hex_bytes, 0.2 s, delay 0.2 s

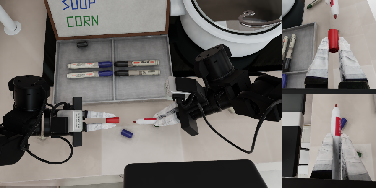R 40 550 141, -82 55 -18, -3 26 96, 13. L -73 548 139, 94 32 11, 2 27 -96, 15. Camera 684, 0 94 35, 100 0 0

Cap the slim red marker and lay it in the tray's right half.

800800800800800800FFF81980284A80181A7E2FFF
